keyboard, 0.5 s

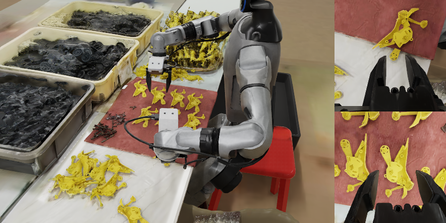R -29 648 997, -2 95 -32, -99 1 10, 56. L 3 646 658, 0 82 57, 100 -1 2, 30. Camera 687, 0 60 80, 100 0 0

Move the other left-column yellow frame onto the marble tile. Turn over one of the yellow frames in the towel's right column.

R> a1 f12 s3 q1 L> a3 f15 w4
